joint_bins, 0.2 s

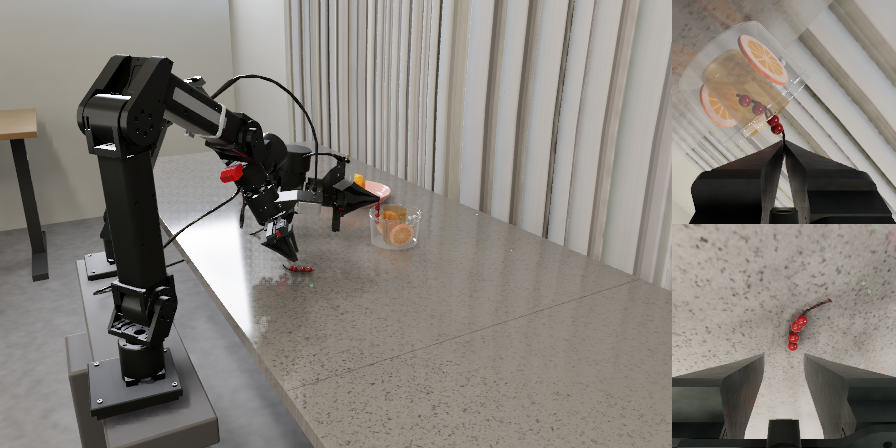R joints 39 87 59 -43 19 59, 288 -88 48, 43 -7 -90, 37 92 11, 31. L joints -30 116 60 47 -5 40, 502 0 97, 92 -38 -13, 37 66 66, 2. Camera -31 -1004 457, 38 86 -34, 91 -41 0

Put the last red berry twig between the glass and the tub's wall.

128 128 128 128 128 128 98 128 131 127 132 128 128 0
